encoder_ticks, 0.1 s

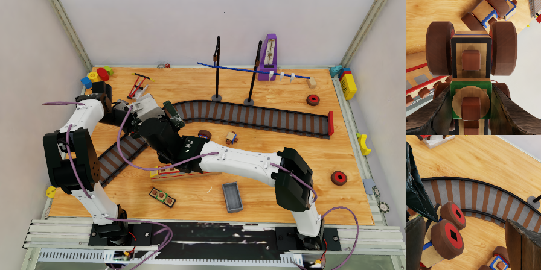R joints 70 116 101 -5 49 -2, 305 167 250, 91 34 -23, 39 -88 28, 71. L joints 8 100 72 -52 44 -39, 334 219 131, 23 -68 -70, 60 -46 65, 31. Camera -178 10 953, 51 3 -86, 2 -100 -2
2848,3365,3196,1987,2600,2025,71,2139,3191,2873,1459,2551,1600,31

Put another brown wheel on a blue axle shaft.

2848,3367,3193,1988,2594,2025,71,2127,3179,2875,1496,2495,1756,18
